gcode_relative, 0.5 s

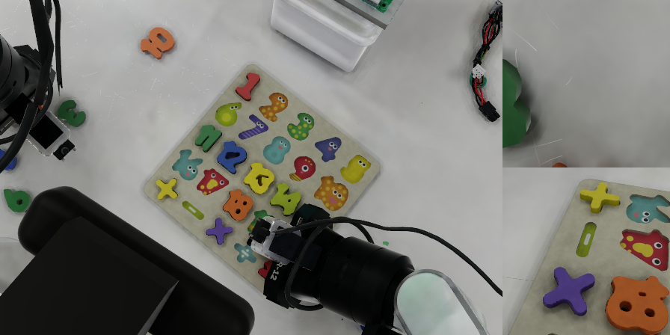R 200 -28 20, -11 82 -56, 99 13 0, 0. L 183 334 15, 0 0 -100, -98 19 0, 37. Camera 148 -45 826, 15 10 -98, 54 -84 0

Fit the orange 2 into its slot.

T1 G91 G1 X0.0 Y0.3 Z0.0
T2 G91 G1 X20.8 Y-34.4 Z65.1 A-2.3 B-0.7 C-11.0 S26.4
